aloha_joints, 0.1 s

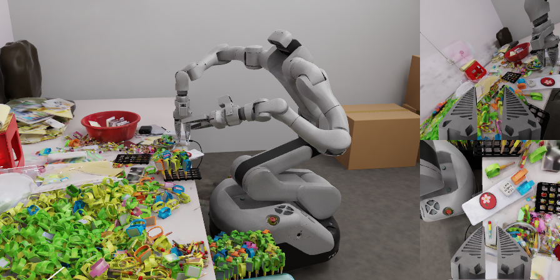R joints 38 -88 -103 -129 13 -51 65, 397 -344 74, 3 8 -100, 97 -23 1, 33. L joints 69 46 5 -160 -4 46 -18, 471 28 280, 77 -58 -28, -62 -55 -56, 77. Camera 972 1692 839, -32 -88 -34, -94 34 0
[1.199, 0.802, 0.080, -2.798, -0.062, 0.794, -0.317, 0.64, 0.664, -1.542, -1.798, -2.248, 0.224, -0.897, 1.130, 0.27]

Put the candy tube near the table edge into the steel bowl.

[1.199, 0.802, 0.080, -2.798, -0.062, 0.794, -0.317, 0.65, 0.688, -1.543, -1.838, -2.219, 0.195, -0.827, 1.155, 0.27]
